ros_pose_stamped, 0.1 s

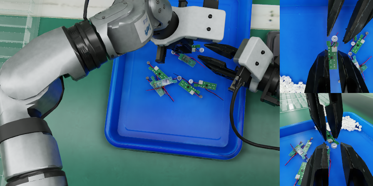R 335 54 73, 12 96 -24, 99 -13 -2, 18. L 336 88 73, 9 -42 -90, -97 -23 1, 12. Camera 143 50 711, 13 14 -98, 36 -93 -8
right_pose: {position: {x: 0.3351, y: 0.0541, z: 0.0733}, orientation: {x: -0.596, y: -0.514, z: -0.460, w: 0.412}}
right_gripper: {position: 0.0178}
left_pose: {position: {x: 0.3361, y: 0.0883, z: 0.0730}, orientation: {x: 0.768, y: -0.603, z: 0.167, w: 0.141}}
left_gripper: {position: 0.0123}

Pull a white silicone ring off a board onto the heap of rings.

right_pose: {position: {x: 0.3366, y: 0.0565, z: 0.0715}, orientation: {x: -0.599, y: -0.512, z: -0.461, w: 0.409}}
right_gripper: {position: 0.0169}
left_pose: {position: {x: 0.3361, y: 0.0881, z: 0.0729}, orientation: {x: 0.767, y: -0.603, z: 0.167, w: 0.142}}
left_gripper: {position: 0.0000}
